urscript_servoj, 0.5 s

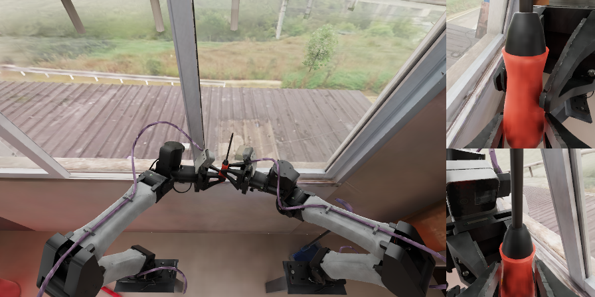R joints 43 75 45 27 -25 17, 258 31 259, 37 93 -4, 88 -37 -31, 25. L joints -24 71 52 -10 56 8, 250 49 229, 12 -95 -28, -94 -19 27, 28. Camera -88 51 791, 63 -1 -77, 1 -100 3
servoj([0.7550, 1.3148, 0.7887, 0.4770, -0.4316, 0.3030]) # right
rq_move(185) # right
servoj([-0.4110, 1.2399, 0.9113, -0.1785, 0.9788, 0.1427]) # left
rq_move(175) # left

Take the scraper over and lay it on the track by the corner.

servoj([0.7568, 1.3192, 0.8099, 0.5144, -0.4319, 0.2988]) # right
rq_move(255) # right
servoj([-0.4052, 1.2316, 0.9101, -0.1611, 0.9954, 0.1415]) # left
rq_move(255) # left
